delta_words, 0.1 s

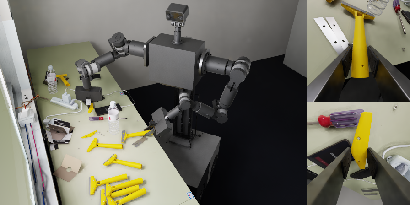R -401 1186 1689, 0 98 22, -100 -1 4, 28. L -40 1235 1491, -72 69 3, -20 -26 95, 27. Base. Camera 1258, 0 56 83, 100 0 0

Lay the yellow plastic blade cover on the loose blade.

R right 9 up 4 near 2 ccw 1 close 4 L right 0 close 12 B500500500
